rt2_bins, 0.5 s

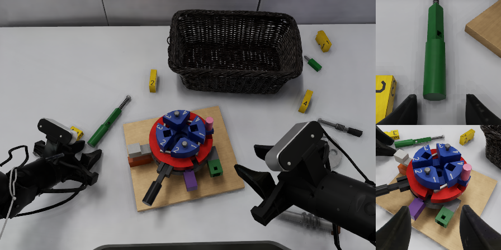R 201 -91 219, 59 59 -55, 72 -70 1, 39. L 320 210 14, 66 -40 -63, -51 -86 1, 36. Camera -9 9 698, 50 -1 -87, -1 -100 1

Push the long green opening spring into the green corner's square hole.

0 128 127 128 128 127 128 154 135 124 123 128 128 128 165
